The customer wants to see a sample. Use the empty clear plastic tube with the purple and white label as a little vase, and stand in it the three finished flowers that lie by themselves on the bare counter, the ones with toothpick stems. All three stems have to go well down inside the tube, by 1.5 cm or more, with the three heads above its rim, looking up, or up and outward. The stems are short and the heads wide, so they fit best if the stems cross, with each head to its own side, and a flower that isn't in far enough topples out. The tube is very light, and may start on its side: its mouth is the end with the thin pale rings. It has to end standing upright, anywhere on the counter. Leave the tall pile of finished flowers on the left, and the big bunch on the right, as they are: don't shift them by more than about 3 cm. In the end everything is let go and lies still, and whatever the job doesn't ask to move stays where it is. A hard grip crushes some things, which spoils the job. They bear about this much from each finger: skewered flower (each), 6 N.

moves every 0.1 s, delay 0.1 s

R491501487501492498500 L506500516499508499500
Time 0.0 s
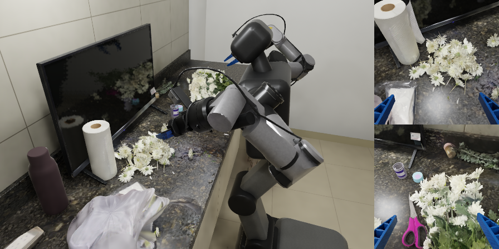C530 R563616633419558495497504600101e661612605 L488615443440557556570503572101e578614397

R482502474502484496500 L513500531498515498500
R472503459503475496500e483476524 L519500548499523498500e487480496
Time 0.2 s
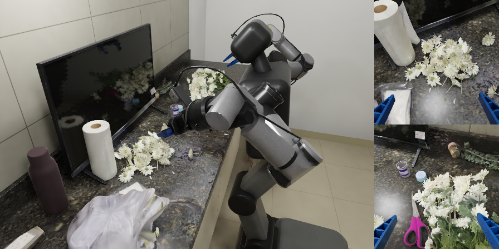C530 R559616628421560487486503599101e659609608 L490615449447558562577502564101e576613397

R467503451503470496500e475470529 L524500559499528498500e482475496
R465506449502469496500 L526502561499530497500
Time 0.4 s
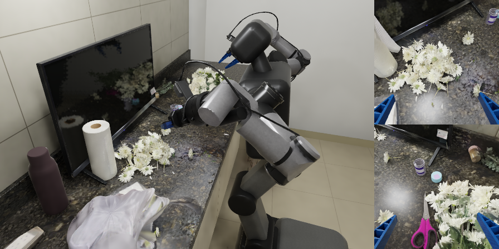C530 R552617618427563472465501594101e654604614 L495615461461559571588502547101e572609396

R465505448501468498500 L525501562501530498500
R465504448500467500500 L520500551502524499500
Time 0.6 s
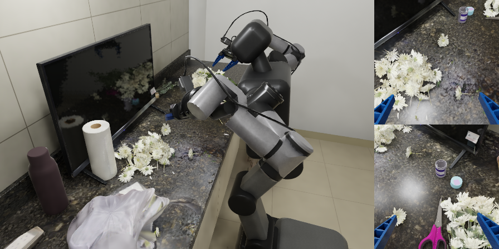C530 R545618607436564457445501583101e646599621 L501615474478559578596500527101e566605396

R465503449499468501500 L517500539502519500500
R471503458499475501500 L509500520501510500500e490487501
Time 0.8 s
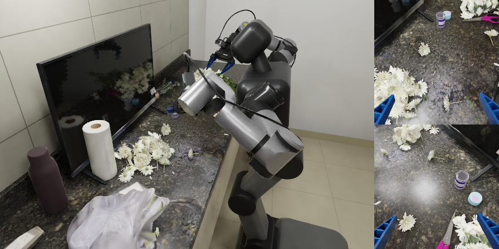C530 R538618597447563443426500568101e636593627 L504615482489557581599500513101e561603396

R478503468499481501500 L503501506e500490501
R488502484499490500500
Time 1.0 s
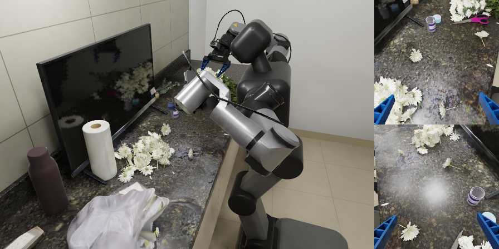C530 R533618590455562435417499556101e629588629 L505615484491557581599500511101e560601396

R496502496
hold
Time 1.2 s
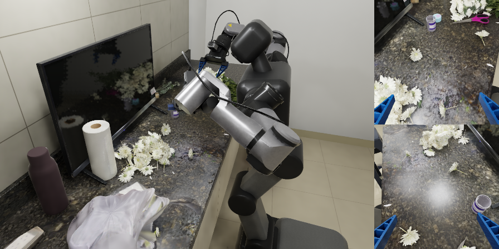C530 R532619589457562434416500555101e626587630 L505615483491557581599500511101e560600396

hold
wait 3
R486509498498506494460
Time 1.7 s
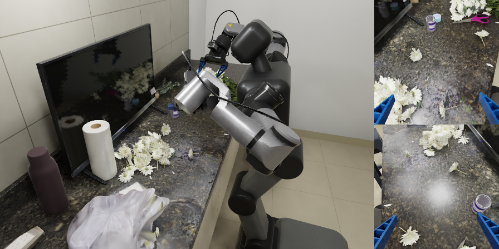C530 R532619589457562434416500554101e625586630 L505615484491557581599500511101e560600396

R473519496495513488460
R461532492493520480460
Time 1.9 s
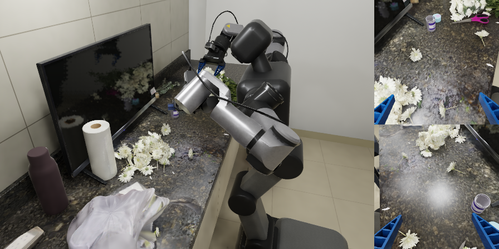C530 R526622588456563436422509562069e621584631 L505615484491557581599500511101e560600396

R453539489491525475460
R452542484490528473460
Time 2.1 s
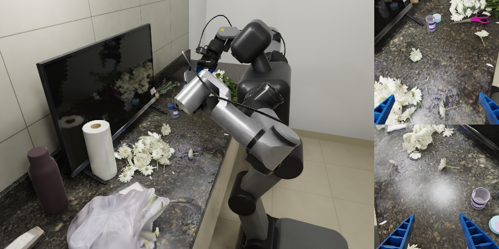C530 R516629586455566439438527574041e612580631 L505615484491557581599500511101e560600396

R453543481490530473476
R455542475489532474491
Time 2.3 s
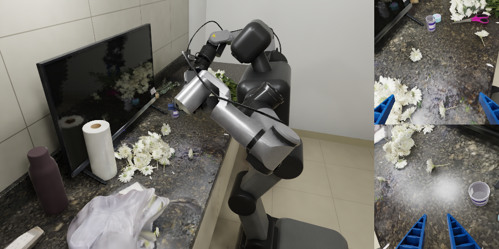C530 R506637582455569444464544583018e600576630 L505615484491557581599500511101e560600396

R457542470488534474500
R462540464488536474500
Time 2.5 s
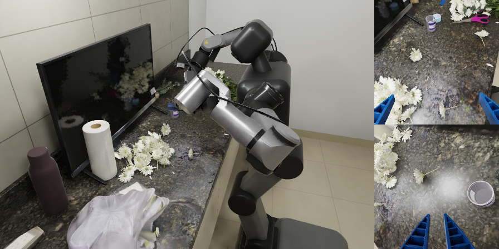C530 R496645576454573449496556583017e588572626 L505615484491557581599500511101e560600396

R465538460488538475500
R470535454489538477500
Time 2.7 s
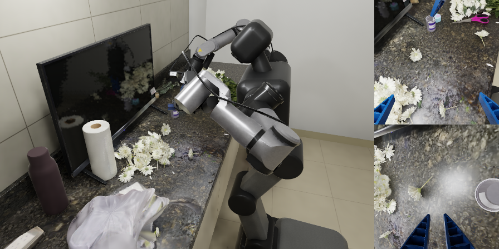C530 R488653568454576454531562572017e575568618 L505615484491557581599500511101e560600396

R475533451489539478500
R483525457491531483500
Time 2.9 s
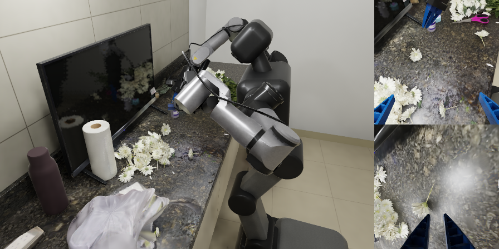C530 R483660558454580460561561551017e564564606 L505615484491557581599500511101e560600396

R489518466494524488500
R494509483497512494500
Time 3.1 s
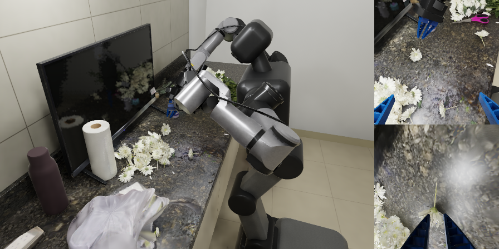C530 R480664550455582464575557535017e557562597 L505615484491557581599500511101e560600396

R499503494
hold
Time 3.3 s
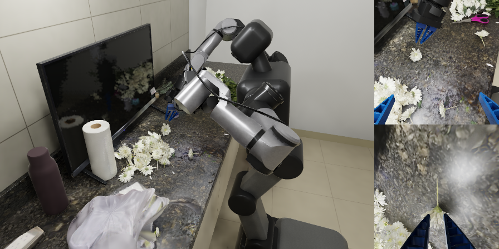C530 R480664549455582465575556534017e556562593 L505615484491557581599500511101e560600396

hold
hold
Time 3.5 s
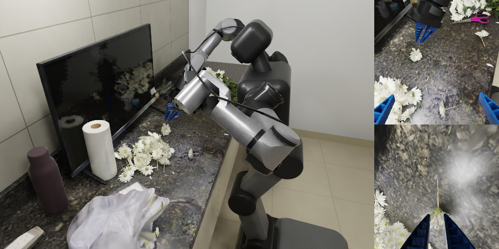C530 R480664549455582465575556534017e555562594 L505615484491557581599500511101e560600396

R496511495498500501500
R490523489496500502500
R491526489496500501500
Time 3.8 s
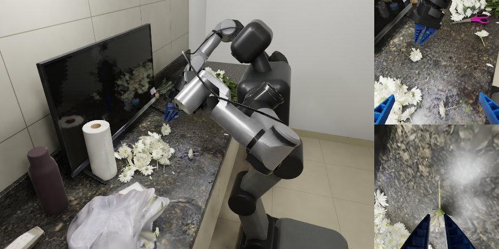C530 R477668547453580463574558533017e553566594 L505615484491557581599500511101e560600396

R493522490497500500500
R494514493
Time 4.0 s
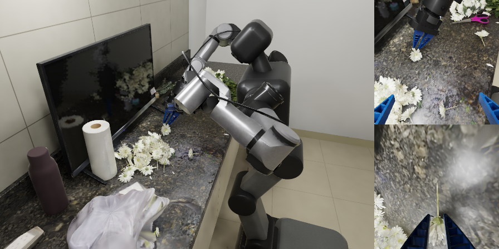C530 R476672545453579461574559532017e550570595 L505615484491557581599500511101e560600396

R495510494
R496505497
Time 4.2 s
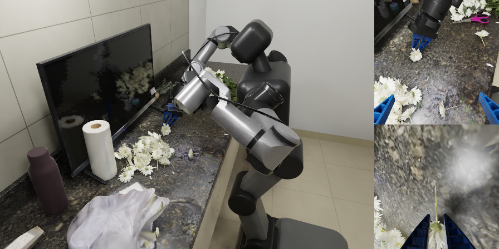C530 R475675544453579461574559531017e549572594 L505615484491557581599500511101e560600396

R498503498
R499501499500500500488
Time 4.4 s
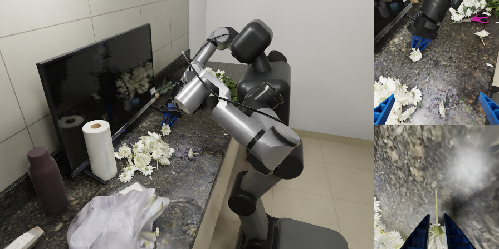C530 R474675544453579461574559532017e548573594 L505615484491557581599500511101e560600396

R500501499500500500488
R500500499500500500495
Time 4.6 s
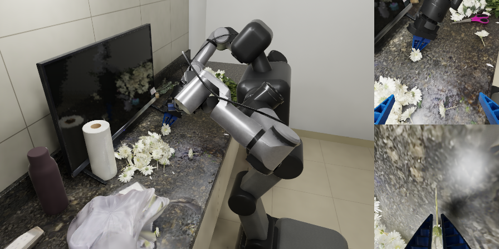C530 R474675544453579461574559532002e548573594 L505615484491557581599500511101e560600396

hold
hold
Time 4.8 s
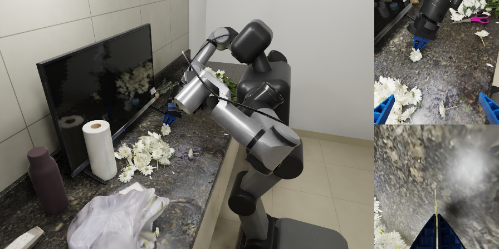C530 R474675544453579461574559531001e548573594 L505615484491557581599500511101e560600396

hold
hold
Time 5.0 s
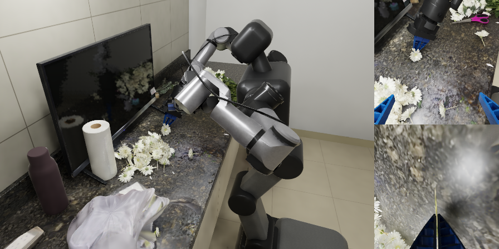C530 R474675544453579461574559531001e548573594 L505615484491557581599500511101e560600396

hold
hold
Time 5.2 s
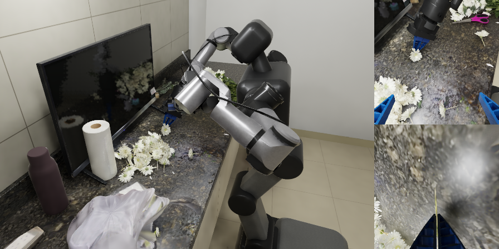C530 R474675544453579461574559531001e548573594 L505615484491557581599500511101e560600396

hold
R500493500
R500487500
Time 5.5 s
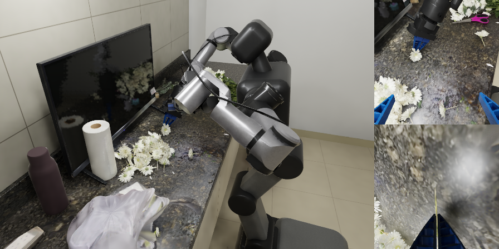C530 R475675543454579461574559532001e549572594 L505615484491557581599500511101e560600396

R497476507510488509500
R496469513521477517500
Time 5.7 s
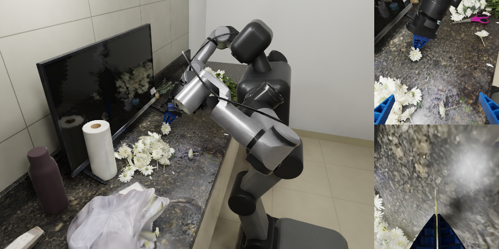C530 R474671544453580462569560541001e550569593 L505615484491557581599500511101e560600396

R493467521528472521500
R492469526532469522500
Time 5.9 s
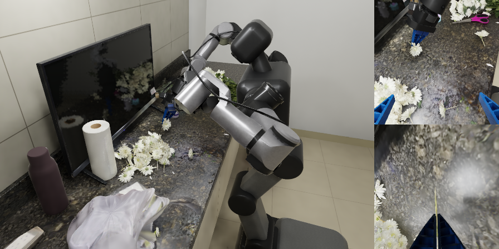C530 R473664548448579467548559565001e553563591 L505615484491557581599500511101e560600396

R493474530534468519500
R493477530534469518500
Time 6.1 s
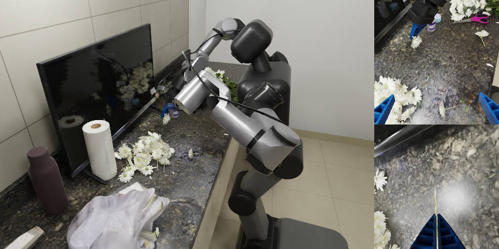C530 R472659554444579474522544587001e556558588 L505615484491557581599500511101e560600396

R494481530533471515500
R496485529532473513500
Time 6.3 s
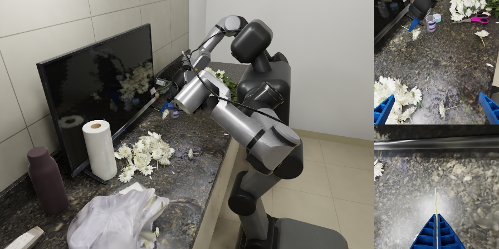C530 R471655560440578480497523597001e559555586 L505615484491557581599500511101e560600396

R496486528529474510500
R499492516516486505500
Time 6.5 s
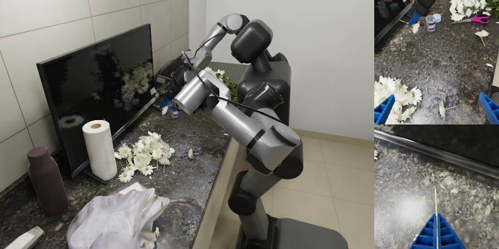C530 R470652565438577485476500597001e560553585 L505615484491557581599500511101e560600396

R500497505504497501500
hold
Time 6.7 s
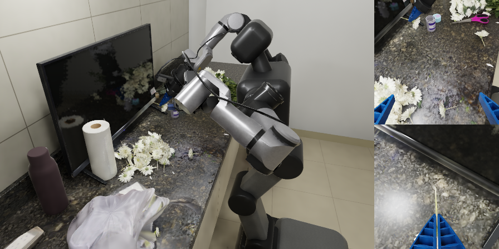C530 R470652566438577486474497596001e561552585 L505615484491557581599500511101e560600396

hold
hold
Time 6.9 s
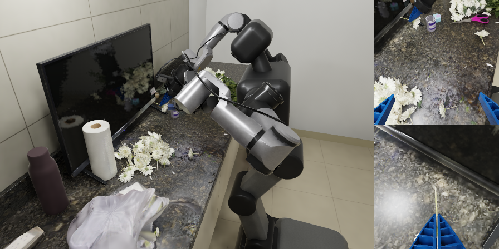C530 R470652567438577486474497596001e562552586 L505615484491557581599500511101e560600396

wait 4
R511499507508494497500
R522499514517487495500
R532496523525479492500
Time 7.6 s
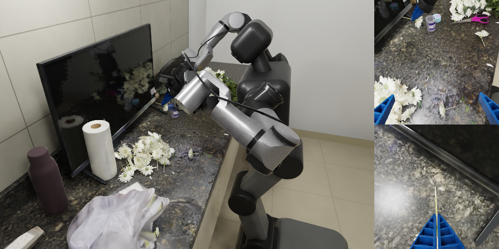C530 R474652570442581490464486592001e564552588 L505615484491557581599500511101e560600396

R539495531532472490500e521499530
R536492536535469491500e520498524
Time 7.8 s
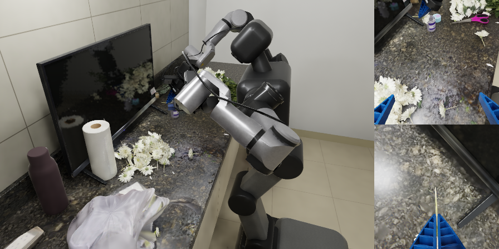C530 R483651577450587500445468577001e568551593 L505615484491557581599500511101e560600396

R531493538536468492500
R520492538536467494500
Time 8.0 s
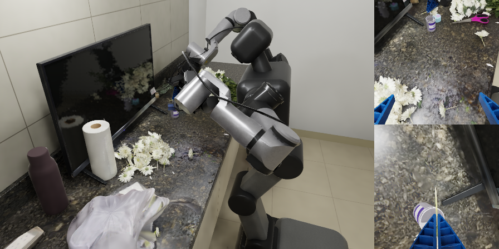C530 R489650585454588512426455550001e571550596 L505615484491557581599500511101e560600396

R513492538536466495500
R503494530536466498500e504499503
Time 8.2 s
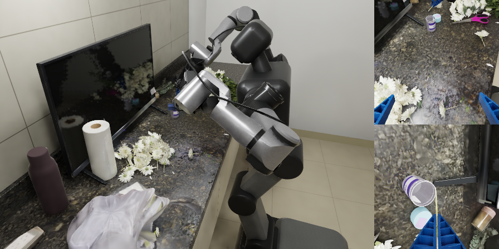C530 R491648594453585523416449516001e573549596 L505615484491557581599500511101e560600396

R496496523536465500500e499504507
R488503507534464503500
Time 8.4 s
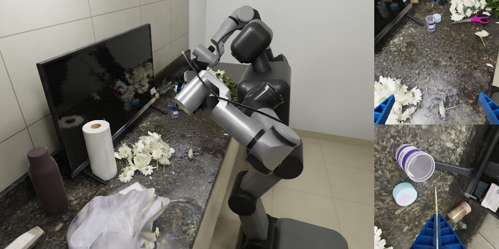C530 R490646599445577532417449479001e573549596 L505615484491557581599500511101e560600396

R484508499534464505500
R486512489528469505500e478523513
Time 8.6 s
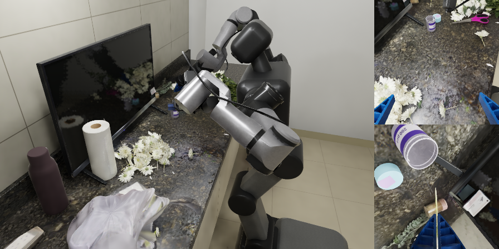C530 R485646599432565534429454447001e570552597 L505615484491557581599500511101e560600396

R490515485521476505500e479528519
R496512490509488502500
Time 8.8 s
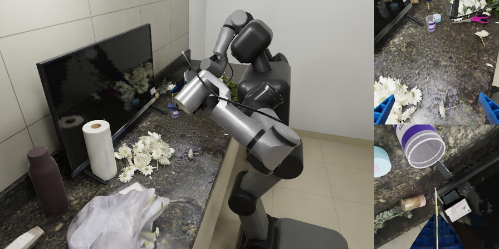C530 R482647596423556531443462427001e566556600 L505615484491557581599500511101e560600396

R502509497501497499500
R501502499
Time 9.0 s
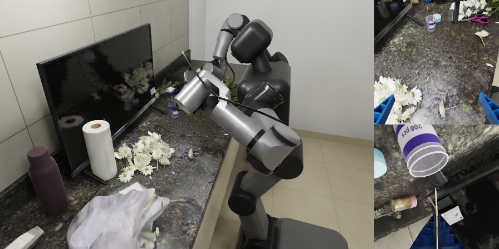C530 R483649595423556530445463425001e565558601 L505615484491557581599500511101e560600396

hold
hold
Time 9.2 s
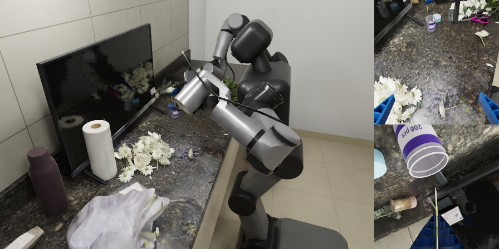C530 R483650595423556530445463425001e565558601 L505615484491557581599500511101e560600396

hold
R502506495
R504511492499501500500
R504514490
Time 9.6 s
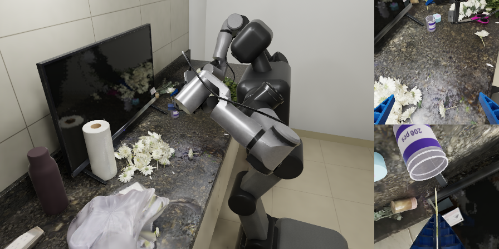C530 R483651594423556530444462426001e563559601 L505615484491557581599500511101e560600396

R504514490e490518509
R503513491e492520513
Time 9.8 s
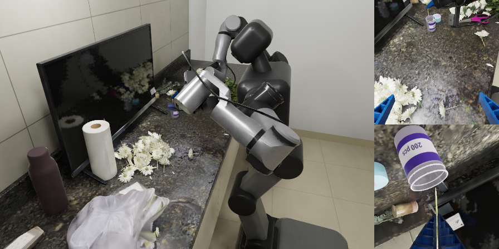C530 R484654592423556530444463426001e561562602 L505615484491557581599500511101e560600396

R504514492
R503512493
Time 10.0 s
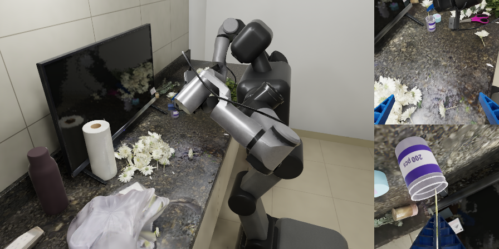C530 R484656591423556530444462427001e559565603 L505615484491557581599500511101e560600396

R503511493
R502511495e495517509
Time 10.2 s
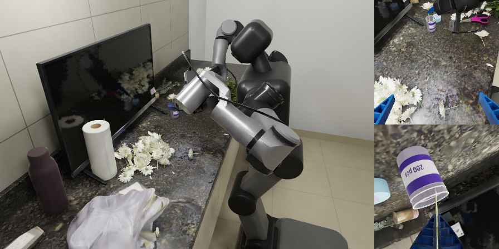C530 R485658590423556530444462427001e557568603 L505615484491557581599500511101e560600396

R501512497e496519513
R501511500
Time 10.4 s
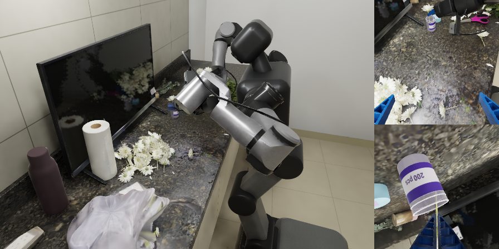C530 R485661589423556530444462426001e556571604 L505615484491557581599500511101e560600396

R500507500
R499503500
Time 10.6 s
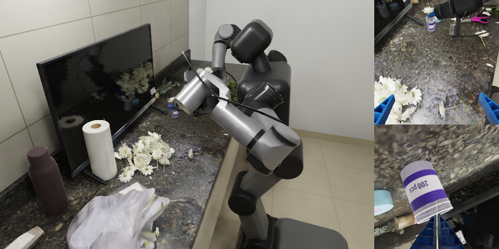C530 R485662589423557530444462426001e556573605 L505615484491557581599500511101e560600396

Re501504504
Re502503504
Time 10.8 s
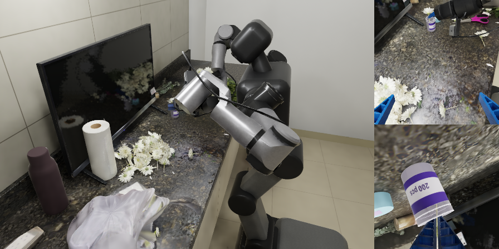C530 R485663589423557530444463426001e555573606 L505615484491557581599500511101e560600396

hold
hold
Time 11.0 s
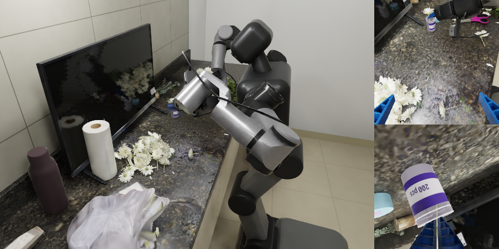C530 R485663589423557530444462426001e556574606 L505615484491557581599500511101e560600396

hold
R500499500500500500506
R500499500500500500506
